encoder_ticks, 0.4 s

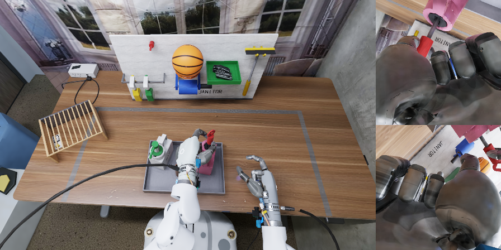R joints -86 -47 -24 -109 1 17 -47, 434 -196 115, 67 69 -26, -72 70 0, 46, tips -61 -131 236, -57 -187 238, -27 -138 139, -6 -140 136, 14 -147 129. L joints 60 10 48 -127 39 56 12, 502 -69 175, 49 -62 -62, 77 63 -2, 20, tips -58 141 236, -58 171 237, -27 136 142, -7 138 139, 12 145 130. Camera 152 3 853, 52 1 -85, 2 -100 -1
1075,1512,1780,810,2054,2239,1515,46,-61,-131,236,-57,-187,238,-27,-138,139,-6,-140,136,14,-147,129,2736,2167,2593,604,2488,2682,2187,20,-58,141,236,-58,171,237,-27,136,142,-7,138,139,12,145,130

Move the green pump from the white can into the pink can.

1075,1512,1780,810,2054,2239,1515,49,-61,-132,236,-57,-187,238,-27,-138,139,-6,-140,136,14,-147,129,2714,2164,2603,578,2505,2728,2153,0,-58,141,236,-58,171,237,-27,136,142,-7,138,139,12,145,130
